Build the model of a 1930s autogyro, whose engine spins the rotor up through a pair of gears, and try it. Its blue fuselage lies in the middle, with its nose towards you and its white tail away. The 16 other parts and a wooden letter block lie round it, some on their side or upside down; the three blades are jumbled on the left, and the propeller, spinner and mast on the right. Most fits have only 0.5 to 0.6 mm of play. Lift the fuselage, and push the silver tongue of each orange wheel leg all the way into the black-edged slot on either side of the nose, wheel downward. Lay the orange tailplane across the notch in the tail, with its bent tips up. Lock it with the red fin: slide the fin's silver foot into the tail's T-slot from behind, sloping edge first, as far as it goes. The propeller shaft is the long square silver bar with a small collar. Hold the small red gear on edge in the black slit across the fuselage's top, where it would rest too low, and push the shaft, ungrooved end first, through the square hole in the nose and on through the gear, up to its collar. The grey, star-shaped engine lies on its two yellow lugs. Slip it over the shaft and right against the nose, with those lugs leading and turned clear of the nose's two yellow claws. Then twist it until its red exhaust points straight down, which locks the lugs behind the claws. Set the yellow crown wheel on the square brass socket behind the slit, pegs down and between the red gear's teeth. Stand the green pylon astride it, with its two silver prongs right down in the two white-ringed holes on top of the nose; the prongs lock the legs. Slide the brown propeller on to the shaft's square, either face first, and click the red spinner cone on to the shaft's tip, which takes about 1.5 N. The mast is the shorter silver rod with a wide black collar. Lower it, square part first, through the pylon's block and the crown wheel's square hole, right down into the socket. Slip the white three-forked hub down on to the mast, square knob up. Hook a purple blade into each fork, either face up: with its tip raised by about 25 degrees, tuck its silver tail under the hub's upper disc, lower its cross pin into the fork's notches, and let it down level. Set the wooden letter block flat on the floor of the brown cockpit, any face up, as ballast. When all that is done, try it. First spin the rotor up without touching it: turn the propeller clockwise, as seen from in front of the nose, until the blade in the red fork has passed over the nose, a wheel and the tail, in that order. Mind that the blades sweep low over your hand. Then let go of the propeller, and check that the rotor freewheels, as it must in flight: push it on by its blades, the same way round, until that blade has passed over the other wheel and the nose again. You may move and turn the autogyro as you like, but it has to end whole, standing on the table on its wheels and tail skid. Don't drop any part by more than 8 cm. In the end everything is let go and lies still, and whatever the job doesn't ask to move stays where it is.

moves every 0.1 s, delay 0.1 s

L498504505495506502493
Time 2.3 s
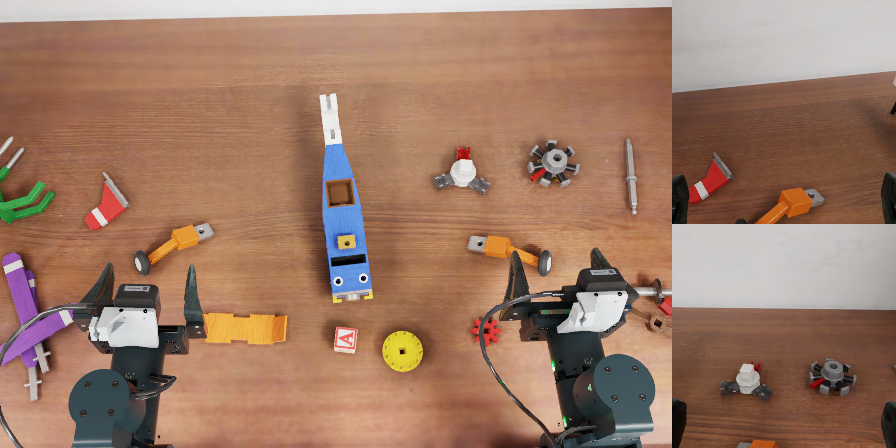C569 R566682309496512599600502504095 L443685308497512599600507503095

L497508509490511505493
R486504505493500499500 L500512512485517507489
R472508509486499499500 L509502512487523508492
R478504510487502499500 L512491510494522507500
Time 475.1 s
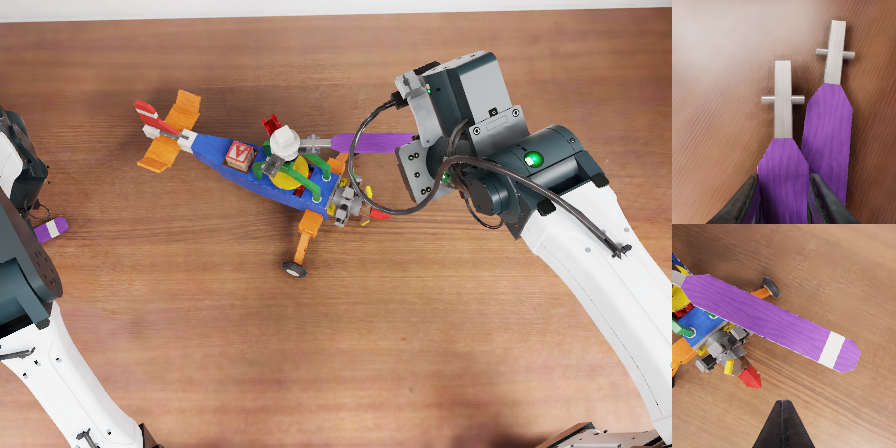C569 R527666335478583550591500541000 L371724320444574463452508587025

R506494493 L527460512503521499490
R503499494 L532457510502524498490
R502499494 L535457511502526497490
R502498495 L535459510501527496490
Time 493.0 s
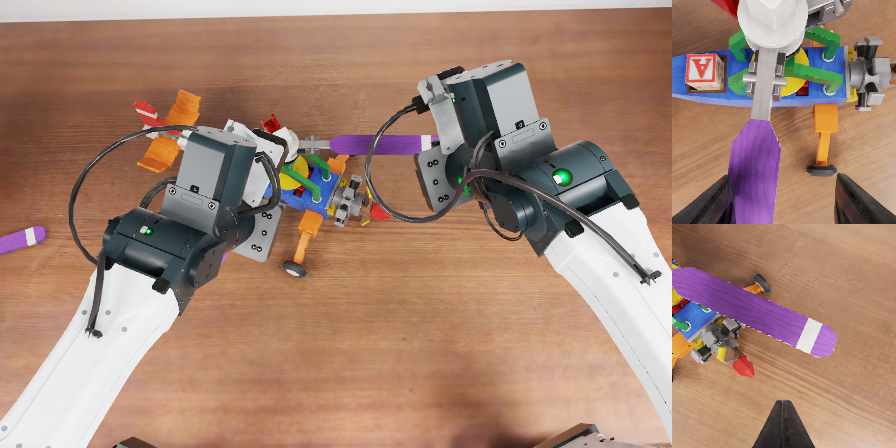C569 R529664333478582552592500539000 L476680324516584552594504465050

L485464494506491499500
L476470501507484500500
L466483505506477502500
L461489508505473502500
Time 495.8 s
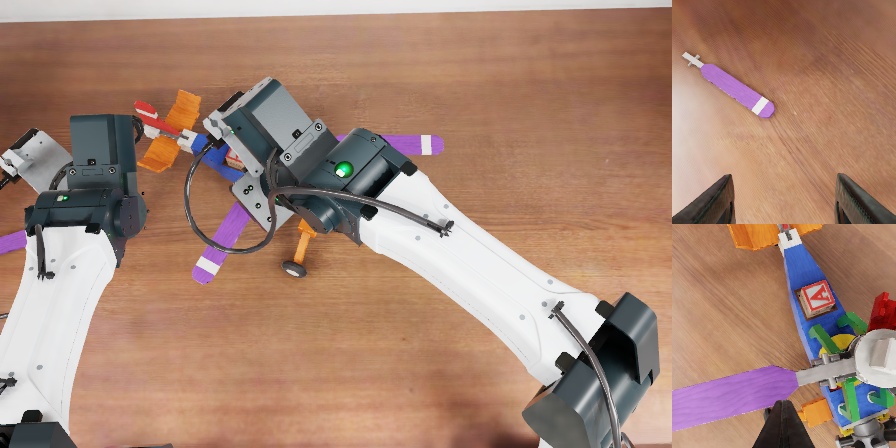C569 R476670329459583539569500573000 L411686326435570530551510586050

R478508497500494500500 L471512503505479504500
R488501499500497500500 L468510506507476505500
R490497500 L461516507506473506500
R491499499 L460518507507472506500
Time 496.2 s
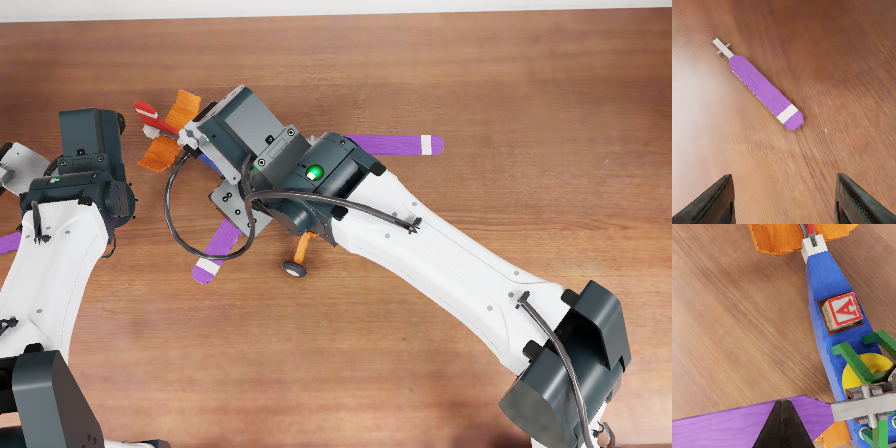C569 R470672329457582537565500576000 L401694326429569513528511595050

R492503498 L460518506508471507500
R494505497 L460518506508471507500
R496503498 L472511505506479507500
L472512504506479507500
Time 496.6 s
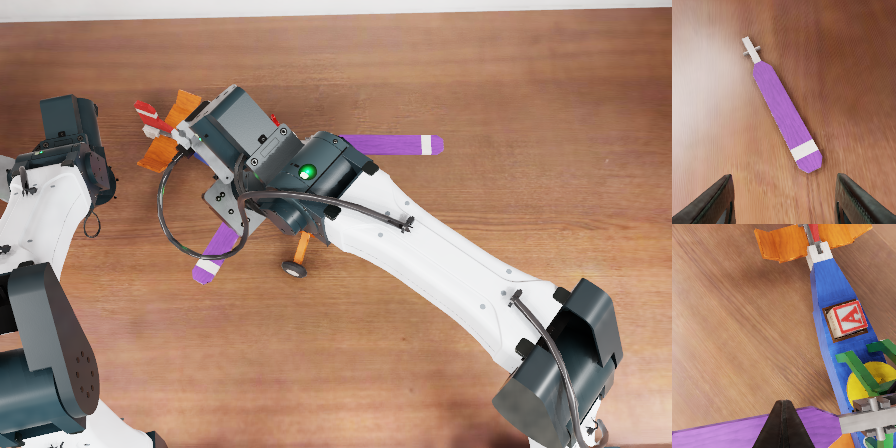C569 R468673328457583536564500577000 L389702327426567497502507600050

L470515504506478507500
L473513504505482506500
L474517502504482506500
L476515503504483506500
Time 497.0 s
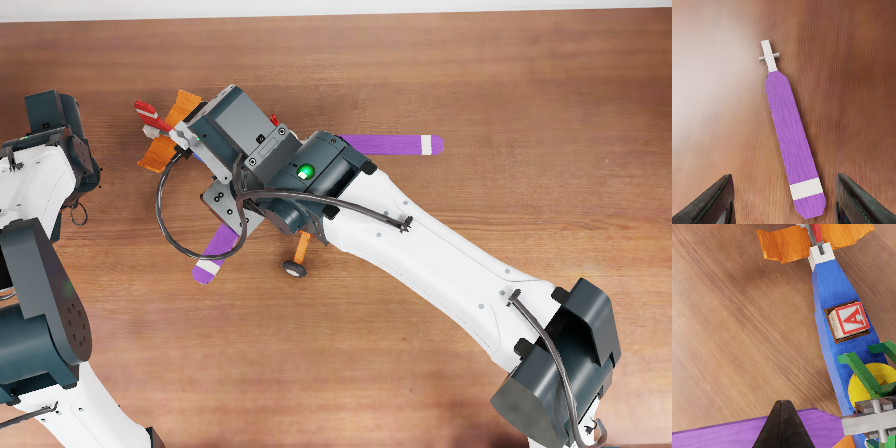C569 R468673328457583536564500577000 L382708327426566486485504599050

L475517505504482507500
L481513502503486506500
L483510501503490506500
L485507500502494505500
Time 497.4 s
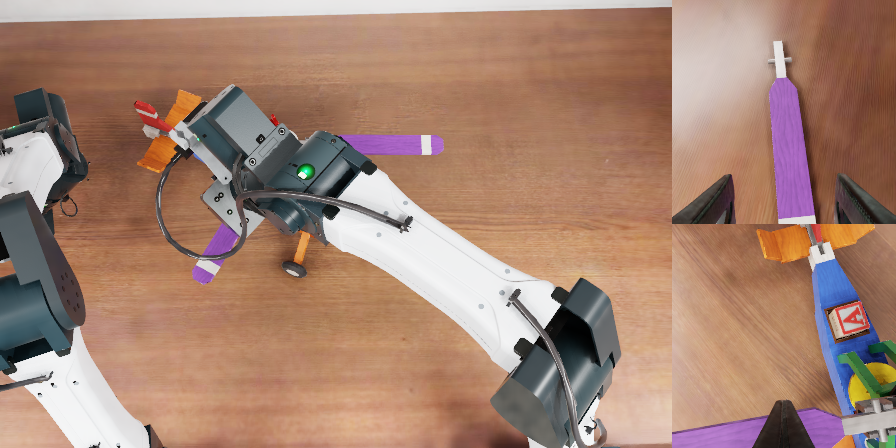C569 R468673328457583536564500577000 L377713327428565477471501596050

L484508499501495505500
L485509500500496505500
L487509500499497504500
L489508501499498504500
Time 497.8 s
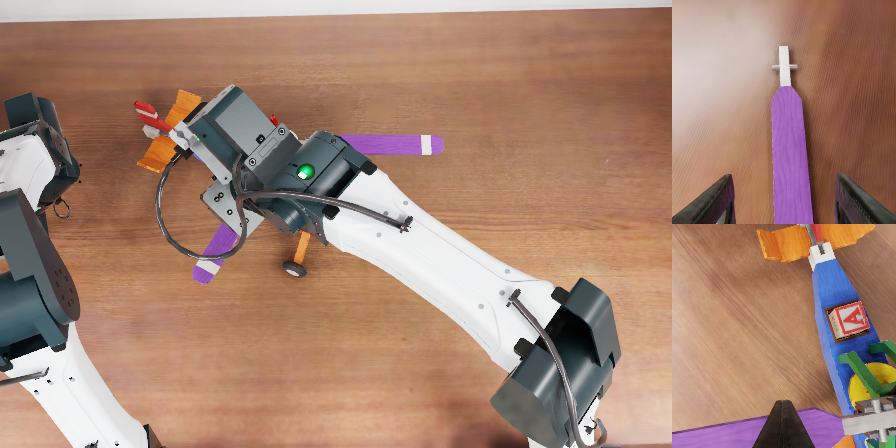C569 R468673328457583536564500577000 L374715326428565476468500595050

L488507501499498504500
L489508501498498504500
L490508500497498504500
L492505501498499504500
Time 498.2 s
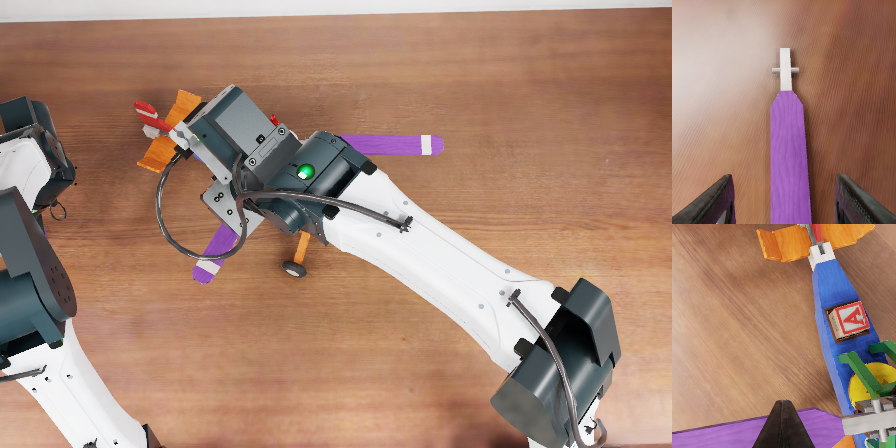C569 R468673328457583536564500577000 L372717326428565475466499594050

L493502503499499504500
L494501502498499504500
L494501502498499504500
L494501502498499503500
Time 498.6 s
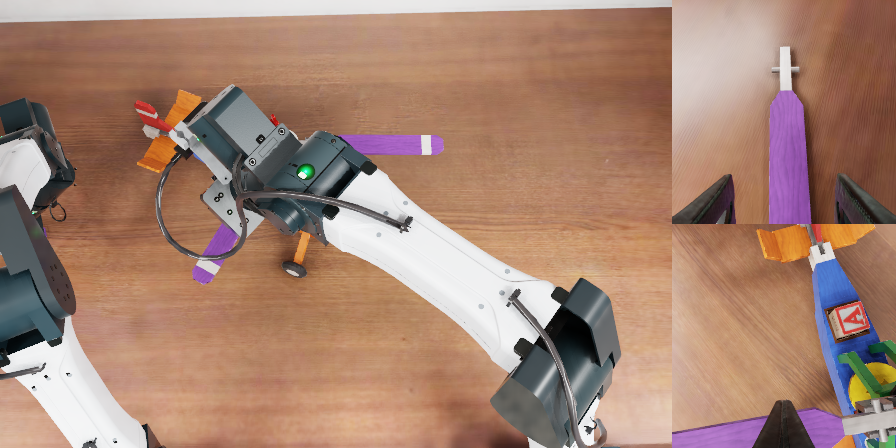C569 R468673328457583536564500577000 L371717326428564474466499594050

L496501500498499503500
L497500499
L499500500
hold
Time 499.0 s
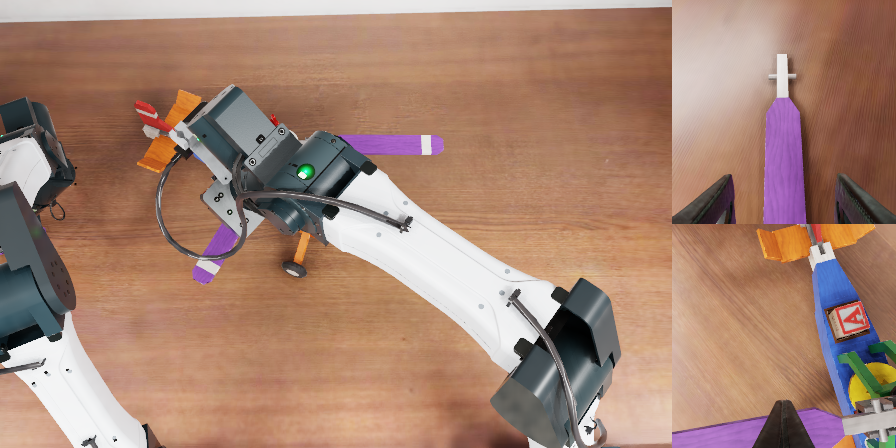C569 R468673328457583536564500577000 L370717326426562473465500594050

hold
hold
hold
hold
R500509500
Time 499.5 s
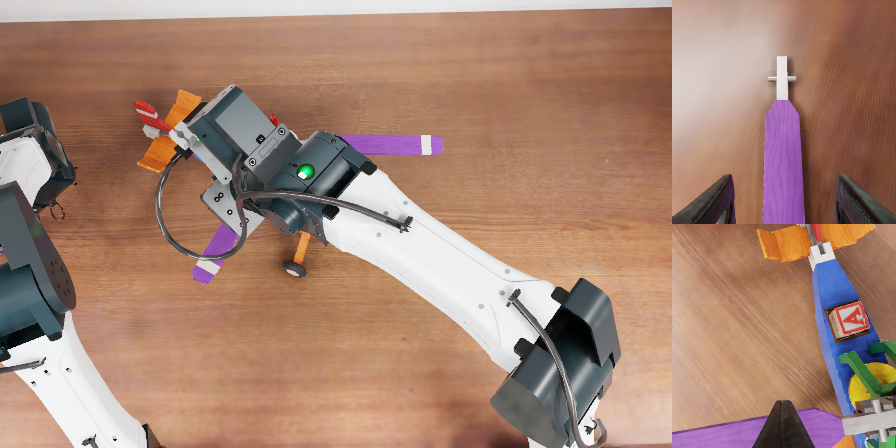C569 R468673328457583536564500577000 L370717326426561473465499594050

R500519500
R502529499 L493506498
R506534496 L486512495
R514524490 L481518491
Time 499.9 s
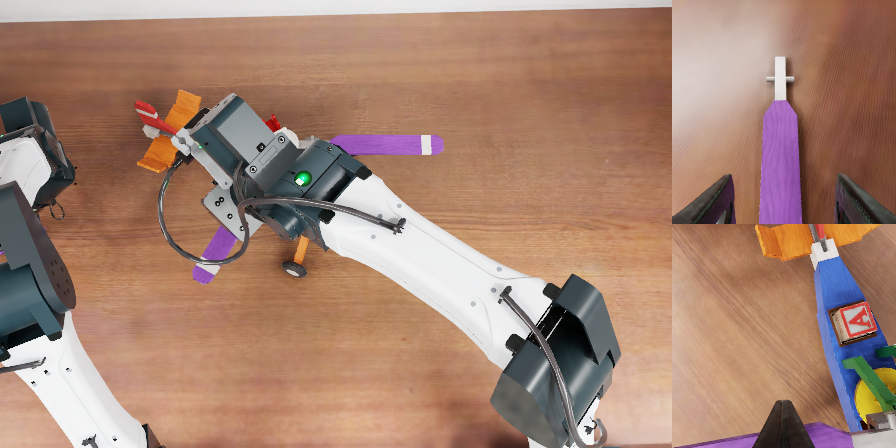C569 R467680329457583536564500577000 L368718327425561474464495593050

R521512486 L482522486495501497500
R534508481499501498500 L488523484493502496500
R539508482499502498500 L493521486493502496500
R542507486499504498500 L495519488494503496500
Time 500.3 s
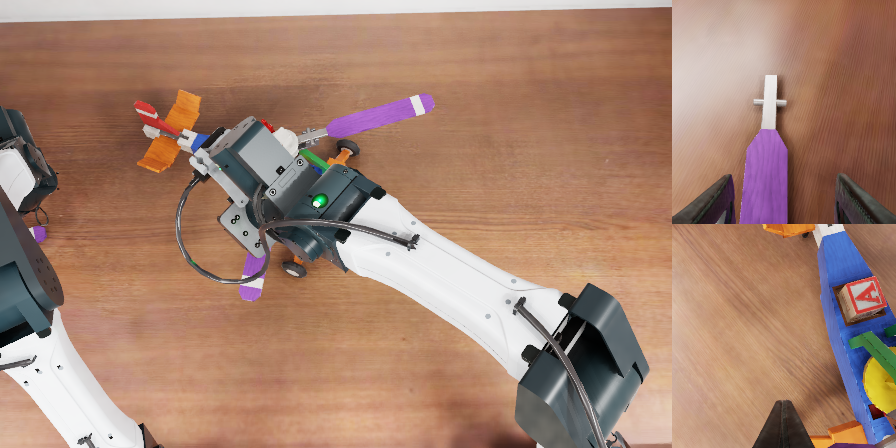C569 R473682324456582536564500577000 L361722325425560473463495593050

R544504492499505499500 L495518489495503496500
R544498501501507500500 L498516489495502496500
R543491506503508502500 L502514490495502496500
R540489511503509503500 L504511492496502496500
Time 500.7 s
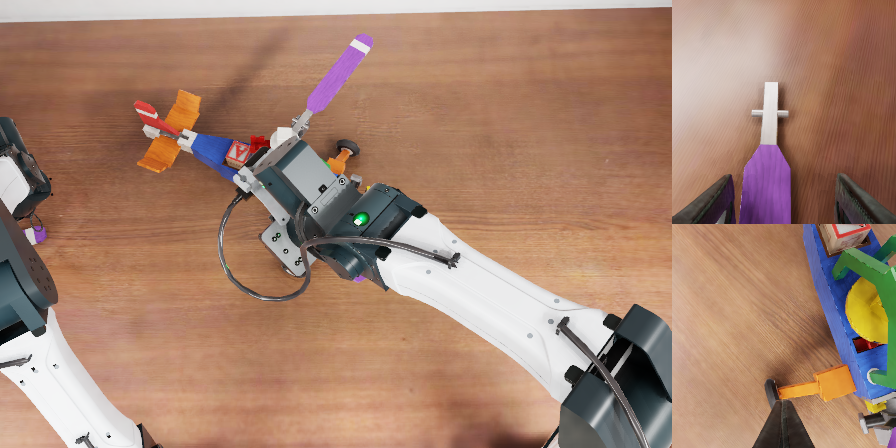C569 R486685322460584536568500573000 L358724324425560473463496593050

R540491514503510502500 L505510493497502496500
R538493519502511502500 L505509493497502496500
R537495521502511501500 L505509493497502496500
R534494525502511501500 L503506495497501497460
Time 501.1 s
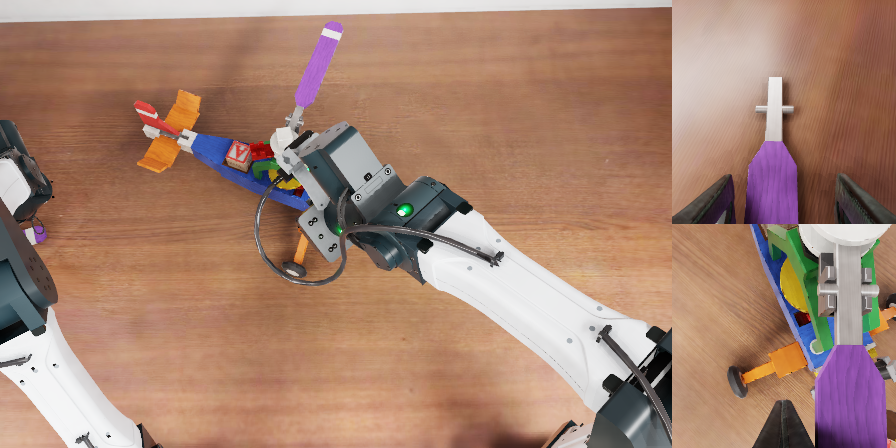C569 R497685328464584541576501566000 L359726323426561472464498593050

R531494526502510501500 L501503497499501498460
R524494524503509501500 L500501498499501499471
R517493522503507501500 L501501498499500500476
R510493521503505501500 L501501498500500500476
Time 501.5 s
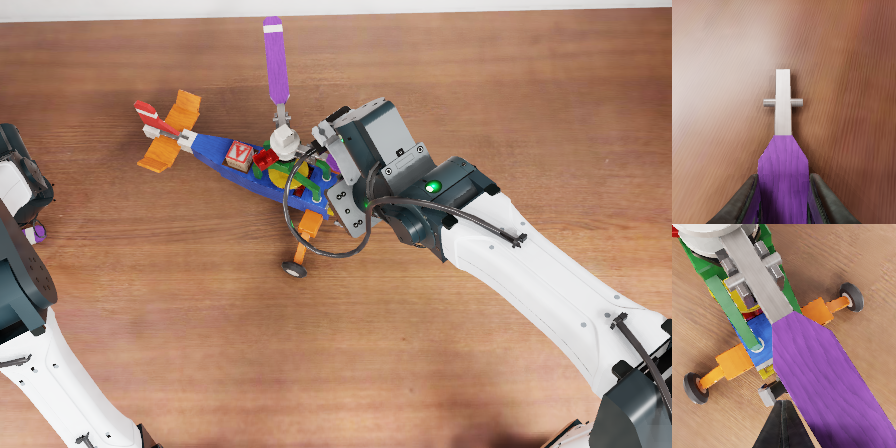C569 R504685334468584544581501559000 L359726323426562472465499594025

R509494522502505501500 L501501499500500500476
R508496522502505501500 L501501498
R508495522502505501500
R507487517502504501500
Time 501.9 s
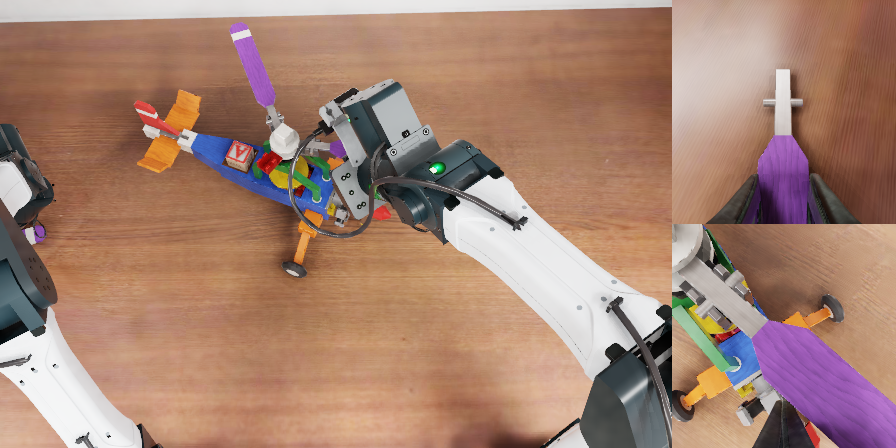C569 R505684340469583546583501555000 L359726323426561473465499594025

R507480514501503501500
R506479510502503500500
R505481509502502501500
R505486505
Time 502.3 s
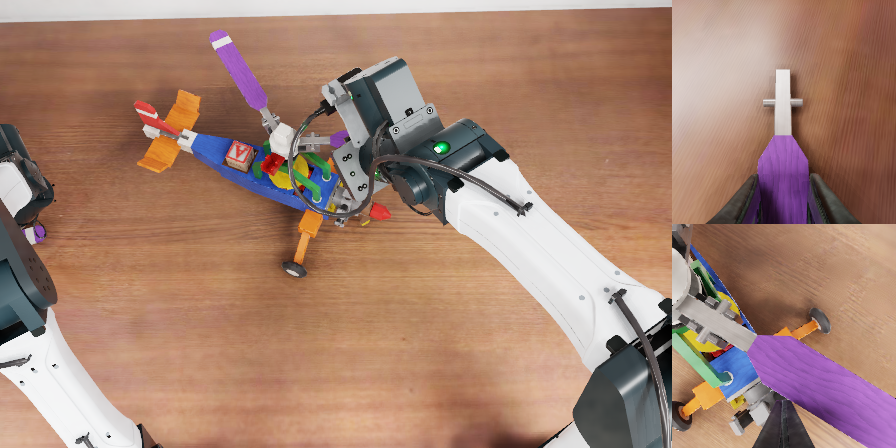C569 R506678343469583547584501554000 L359726323426561473465499594025

R506488504
R506488504
R505489504
R505489505
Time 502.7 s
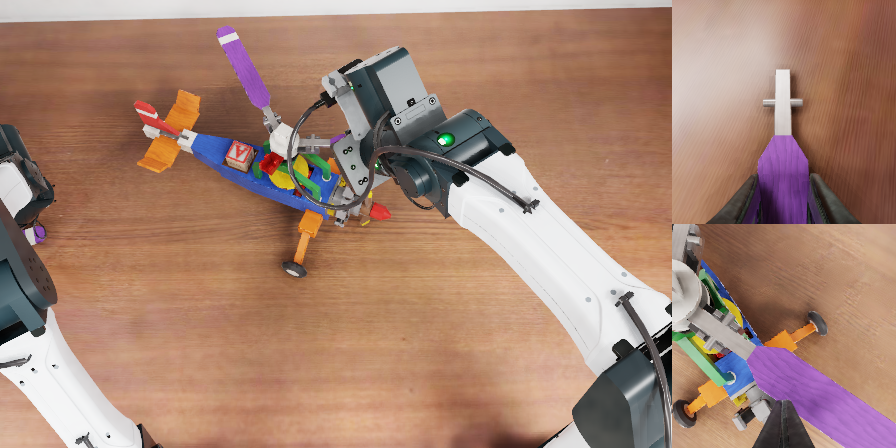C569 R506675343469583547584501554000 L359726323426561473465499594025

R505489504
R505492504
R505495504
R505497504
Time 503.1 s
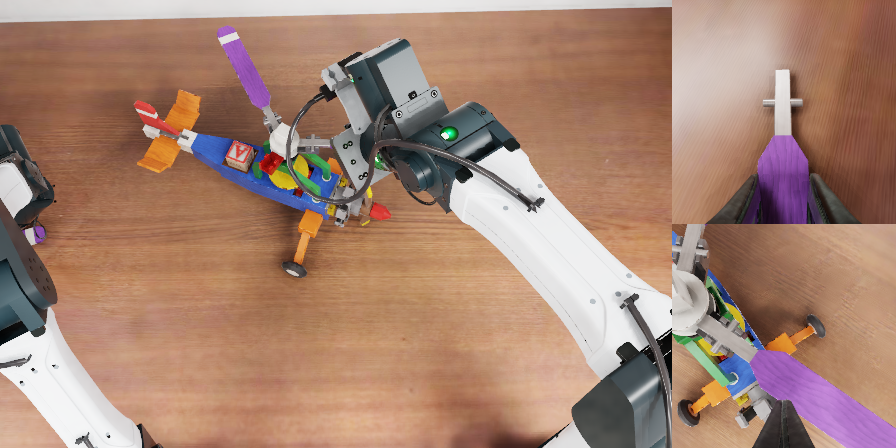C569 R506672343469583547584501554000 L359726323426561473465499594025

R505498504
R505498504
R505498503
R503499501
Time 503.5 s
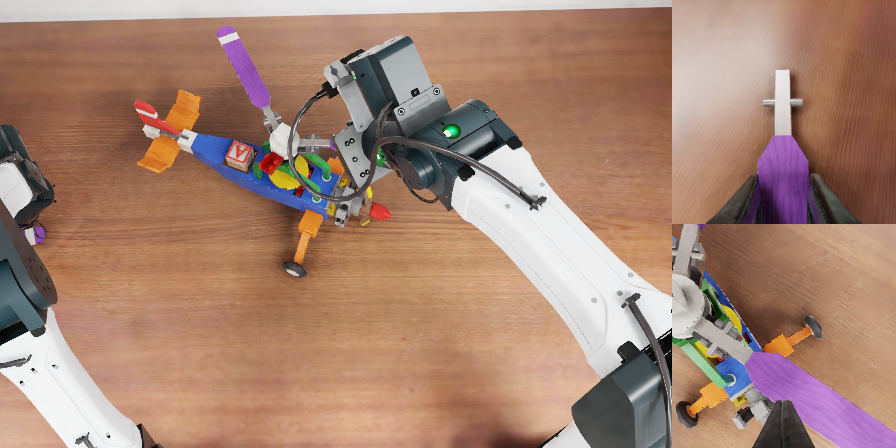C569 R506672344470583548585501553000 L359726322426561473465499594025

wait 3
L500494501
L500487501
R514496493500503500500 L502478502500502500490
R527492487500506500500 L504471503501503500490
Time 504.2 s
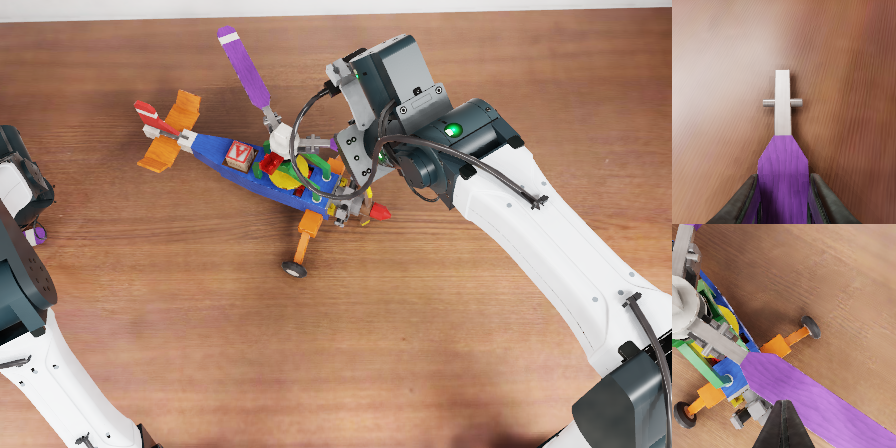C569 R507672344470583548585501553000 L360726322427562472465501594025

R526492486500505500500 L502471506502503502490
R528486483501506501500 L509461510503509502490
R532486480501507501500 L518453512501515502490
R530491481500507500500 L517453513501515503490
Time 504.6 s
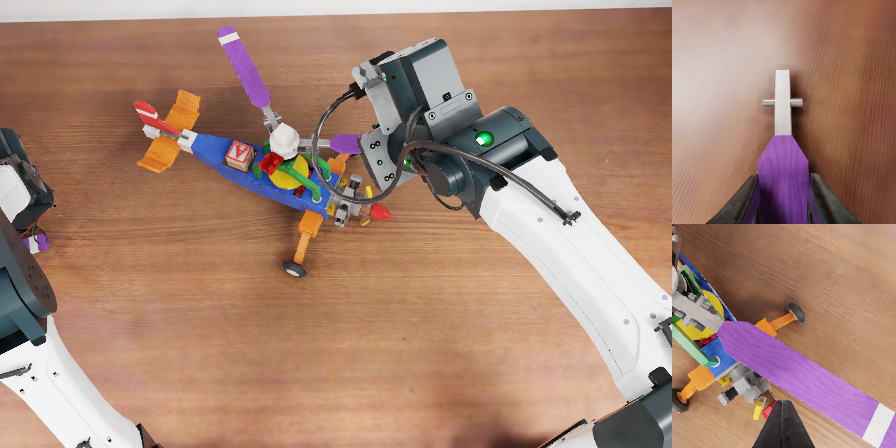C569 R516669340473583548588501548000 L365723318429565473470508595025

R532489482501508500500 L519451519502518503490
R534490480500509500500 L523454516500520502490
R532493482500508500500 L520460513499517502490
R520494489501506500500 L522457516500519502490
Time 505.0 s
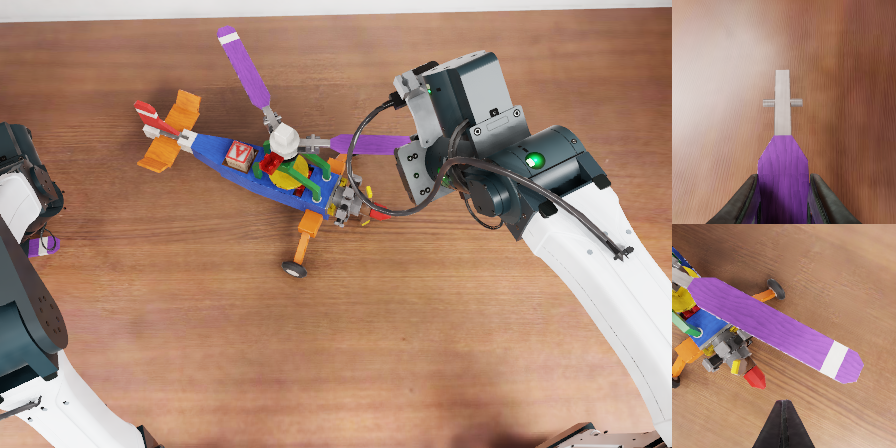C569 R525666335476583550590501543000 L371715319427567483486509599025

R509499493500503500500 L525456515500521502490
R505504495 L520461514500517503490
R504504496 L522458515501519502490
R504504496 L525459513500521501490
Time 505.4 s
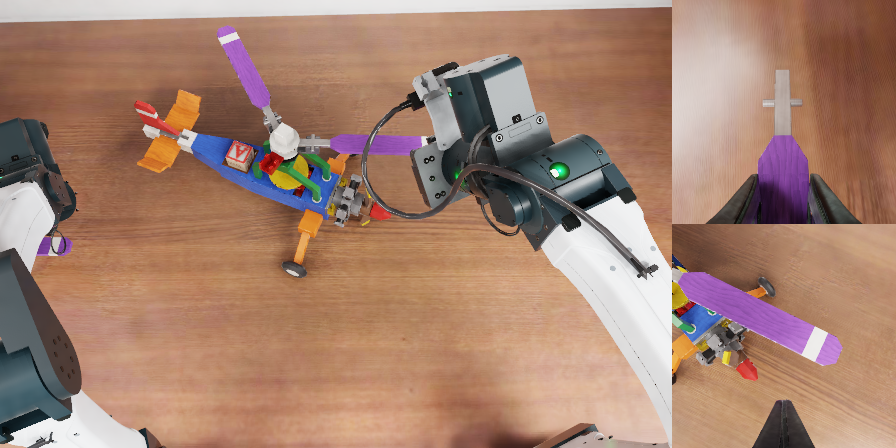C569 R528664334476582552591501541000 L379707321427568495504512599025

R503504496 L521464512500517502490
R503503496 L524462513500518502490
R502500498 L528463510498520501490
R502498499 L522467509500516501490
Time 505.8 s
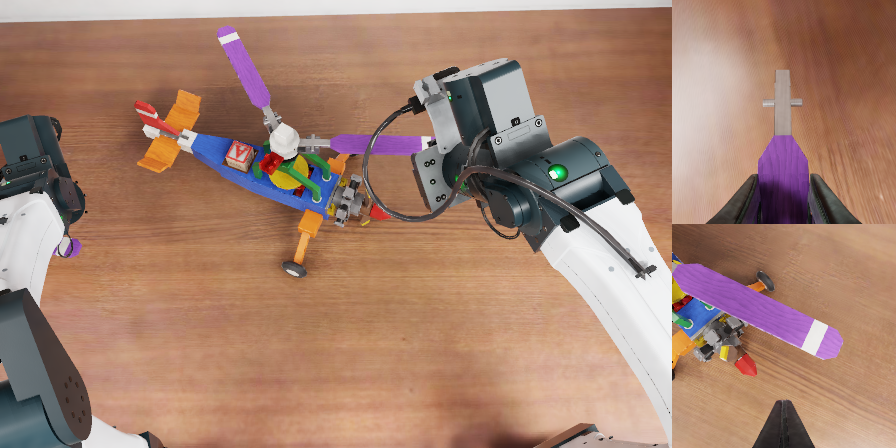C569 R528665333477583551592501540000 L387700322429571506523515596025

L524463511501518501490
L528463510500520501490
L536461510499525500490
L537458511500526499490
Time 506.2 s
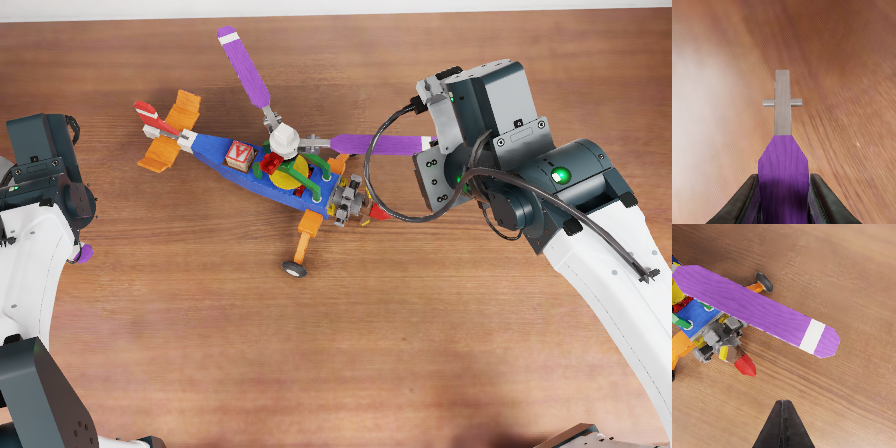C569 R529665333477583551592501539000 L396694323434574516541517589025

L538460510499526499490
L538461512499526499490
L538458515501527499490
L538454517503527499490
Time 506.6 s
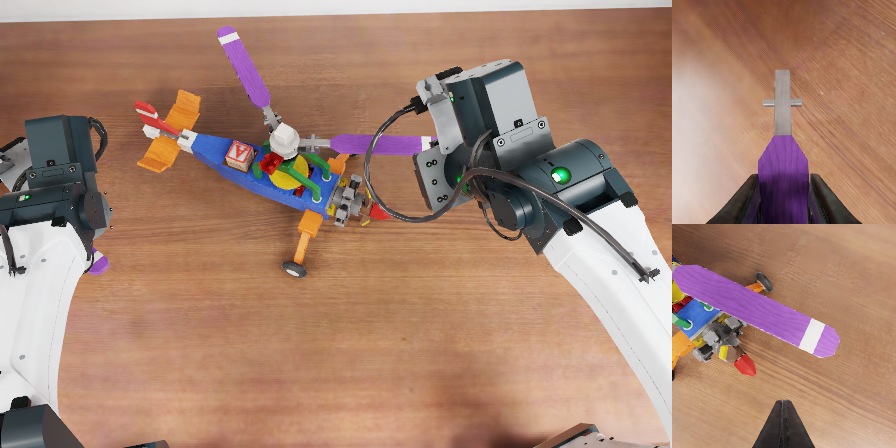C569 R529665333477583551592501539000 L408689322444579526564521574025

L539451518504527499490
L539452517505527498490
L539454516505526498490
L540455515504526497490
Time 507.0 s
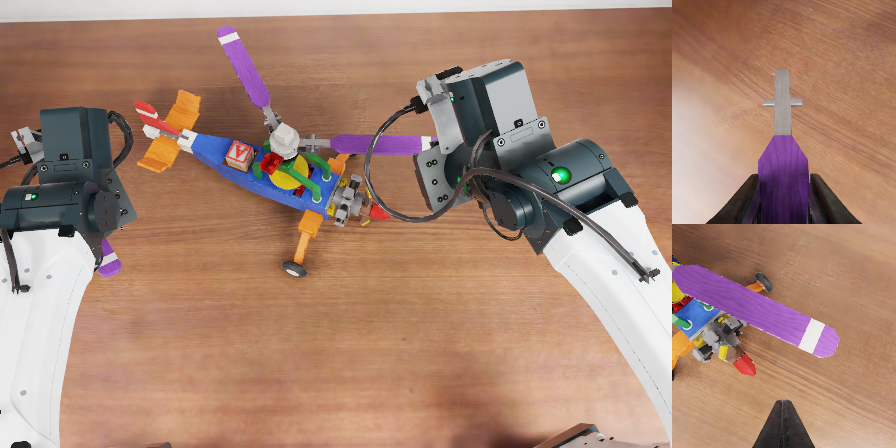C569 R529665333477583551592501539000 L420682324457583535582521553025

L541456514504527497490
L542457514505527497490
L542460513505527497490
L543460512505527496490
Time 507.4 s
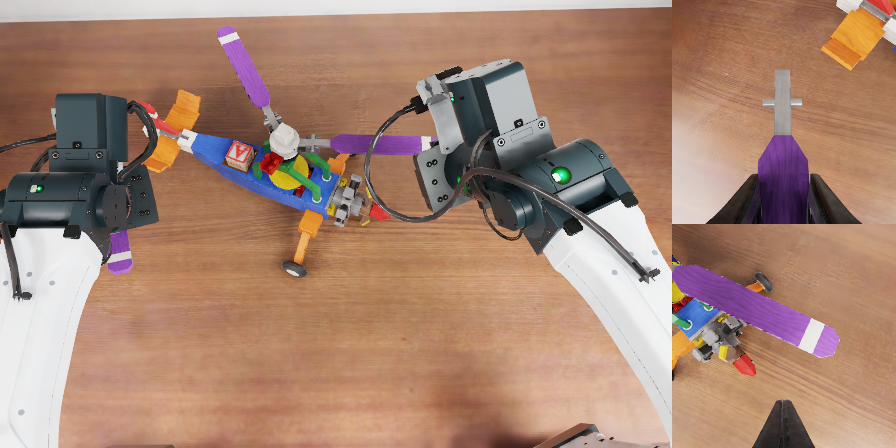C569 R529665333477583551592501539000 L434676325474588540595517525025

L542461511504527496490
L543463512503527496490
L544467512503527496490
L545471512502527495490
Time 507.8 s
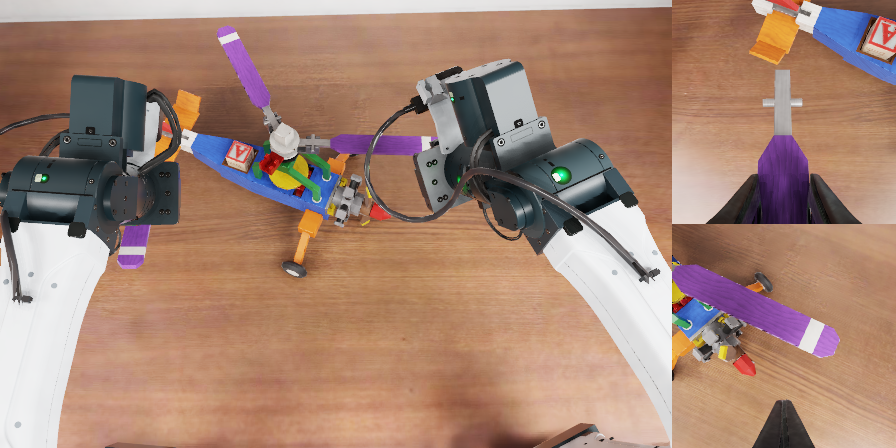C569 R529665333477583551592501539000 L446670326489590541599512499025

L545472510502527495490
L545472510503528495490
L545473509503528495490
L542475508503526495490
